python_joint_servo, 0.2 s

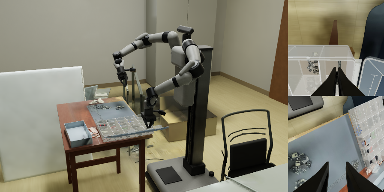R joints -66 62 -71 -85 -14 -62 -41, 382 -177 200, -10 56 -82, 36 79 49, 24. L joints -52 61 -72 -99 -60 -46 -44, 349 235 38, 0 0 -100, -2 100 0, 3. Camera 911 1702 823, -32 -88 -34, -94 34 0
right.servo_j([-1.156, 1.084, -1.244, -1.489, -0.242, -1.084, -0.720])
right.gripper.move(0.024)
left.servo_j([-0.908, 1.066, -1.251, -1.734, -1.048, -0.806, -0.766])
left.gripper.move(0.003)

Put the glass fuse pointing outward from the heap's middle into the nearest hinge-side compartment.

left.servo_j([-0.892, 1.063, -1.252, -1.734, -1.070, -0.781, -0.752])
left.gripper.move(0.000)
